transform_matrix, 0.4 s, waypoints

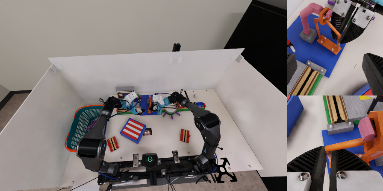R 396 -4 102, 13 69 -71, 98 -18 0, 6. L 375 85 185, 31 -68 -66, -91 -42 0, 89. Camera -68 77 866, 62 -3 -79, -7 -100 -1
right matrix: 0.129 0.983 0.131 0.396 0.700 -0.184 0.690 -0.004 0.703 0.002 -0.712 0.102; gripper: 0.006
left matrix: 0.278 -0.909 0.310 0.375 -0.602 -0.417 -0.681 0.085 0.749 0.003 -0.663 0.185; gripper: 0.089

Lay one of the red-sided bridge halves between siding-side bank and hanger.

right matrix: 0.135 0.982 0.129 0.396 0.701 -0.186 0.689 -0.005 0.701 -0.003 -0.713 0.102; gripper: 0.025
left matrix: 0.278 -0.908 0.313 0.375 -0.599 -0.419 -0.682 0.085 0.750 0.002 -0.661 0.185; gripper: 0.090
